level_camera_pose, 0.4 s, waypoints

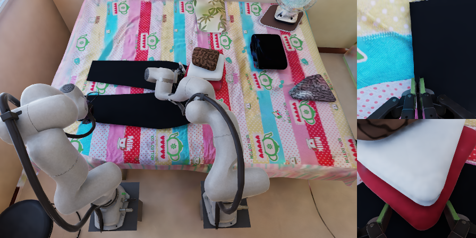R 83 1160 906, 74 58 34, 40 1 -92, 90. L -520 1169 592, 0 100 0, 12 0 99, 9. Camera 1197, 2 89 46, 100 -2 0
R521790476574558534540501408090 L370792398500600500512500599009

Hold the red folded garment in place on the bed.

R521792477574559532540500408090 L356789385500600500517500599000
